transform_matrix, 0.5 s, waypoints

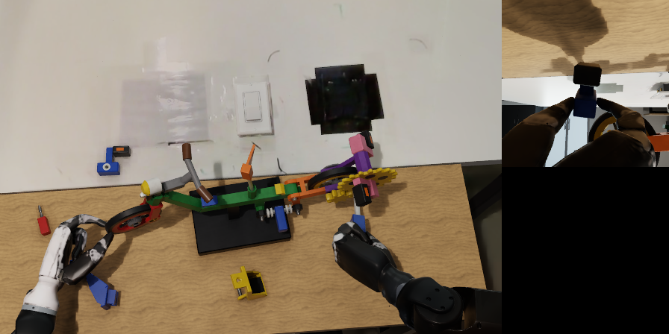R 389 -200 72, 76 -22 -61, 26 97 -2, 22, tips 15 89 169, 14 128 188, 6 91 124, -8 97 116, -31 110 118. L 432 216 122, 32 -95 -1, 95 31 3, 11, tips -11 101 161, -12 140 168, -3 110 116, 11 112 111, 35 114 109. Camera 139 15 1118, 35 -4 -94, -12 -99 0
right matrix: -0.596 0.257 0.761 0.389 0.141 0.966 -0.216 -0.200 -0.790 -0.022 -0.612 0.072; gripper: 0.022; thumb: 0.015 0.089 0.169; index: 0.014 0.128 0.188; middle: 0.006 0.091 0.124; ring: -0.008 0.097 0.116; little: -0.031 0.110 0.118
left matrix: 0.022 0.949 0.315 0.432 0.021 0.315 -0.949 0.216 -1.000 0.028 -0.013 0.122; gripper: 0.011; thumb: -0.011 0.101 0.161; index: -0.012 0.140 0.168; middle: -0.003 0.110 0.116; ring: 0.011 0.112 0.111; little: 0.035 0.114 0.109

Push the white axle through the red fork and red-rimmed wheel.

right matrix: -0.597 0.262 0.758 0.388 0.141 0.965 -0.222 -0.199 -0.789 -0.026 -0.613 0.070; gripper: 0.000
left matrix: 0.032 0.946 0.323 0.435 0.023 0.322 -0.946 0.205 -0.999 0.037 -0.011 0.123; gripper: 0.000; thumb: -0.011 0.101 0.162
